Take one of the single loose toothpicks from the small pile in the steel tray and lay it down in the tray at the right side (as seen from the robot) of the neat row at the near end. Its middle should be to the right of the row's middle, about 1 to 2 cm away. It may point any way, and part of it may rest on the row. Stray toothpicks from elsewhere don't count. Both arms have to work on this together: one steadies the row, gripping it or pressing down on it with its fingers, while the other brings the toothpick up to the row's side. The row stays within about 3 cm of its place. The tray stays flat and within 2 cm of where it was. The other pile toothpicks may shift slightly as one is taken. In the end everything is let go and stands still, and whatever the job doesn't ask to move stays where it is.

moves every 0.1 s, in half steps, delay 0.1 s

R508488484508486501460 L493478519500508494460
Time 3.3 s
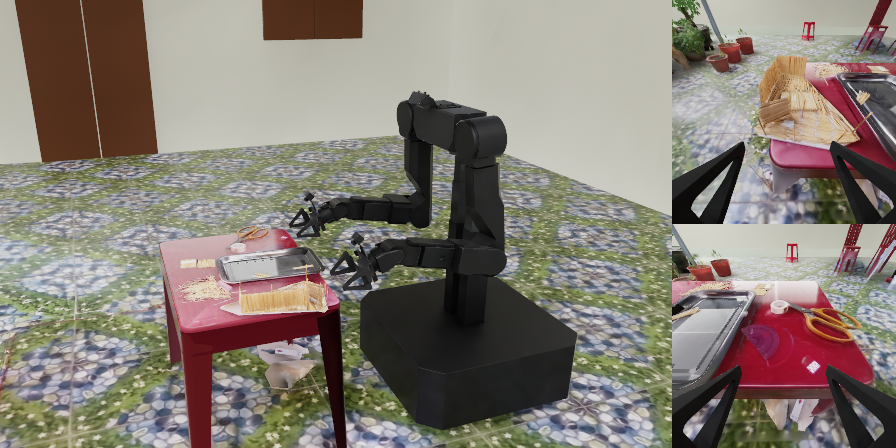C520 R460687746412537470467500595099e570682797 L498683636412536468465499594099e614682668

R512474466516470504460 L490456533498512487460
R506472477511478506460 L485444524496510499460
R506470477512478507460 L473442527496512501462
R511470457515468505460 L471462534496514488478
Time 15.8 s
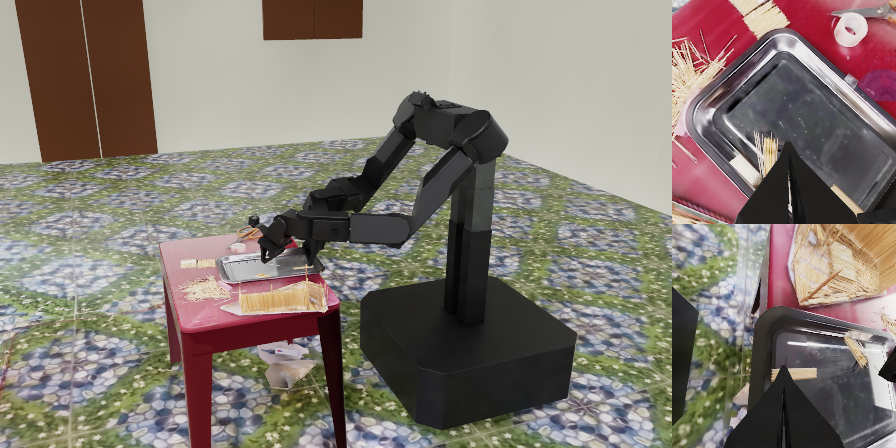C520 R477695690490575434413462470000e510661791 L443688682457585531550494586000e540651651

R503506503 L532500529525510479500
R503506503 L535508532525510477500
R503506503 L534512536525512477500
R503506503 L534514542525514477500e492494505
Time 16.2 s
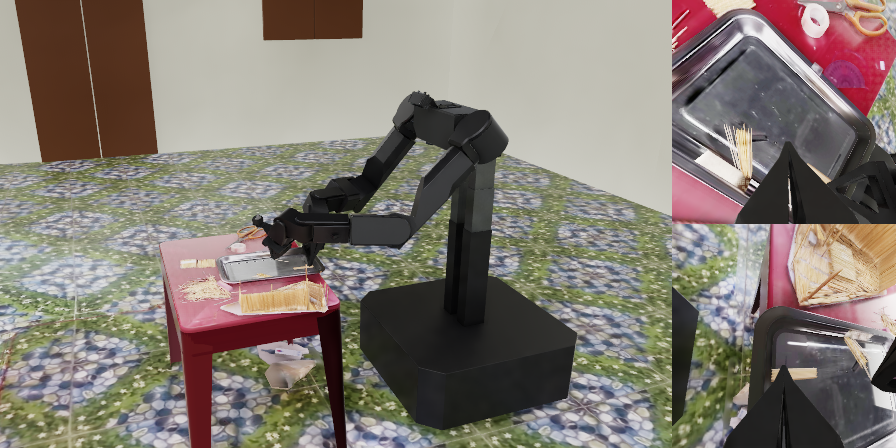C520 R477695690490575434413462470000e510661791 L450687686473584547555474579000e540651651

R503506503 L534514548525514477500e487490506
R503506503 L522516527509510486500
R503506503 L520522520509506486500
R503506503 L527518527514510484500
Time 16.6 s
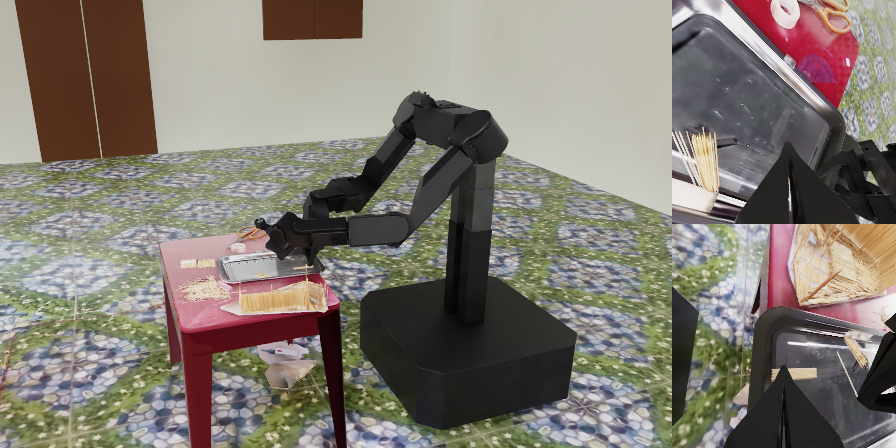C520 R477695690490575434413462470000e510661791 L455688692486578560557457570000e539649651

R503506503 L525518530517510483500e489488502
R503506503 L511510527510504489500e486484497
R503506503 L510518512498504493500
R503506503 L514516507
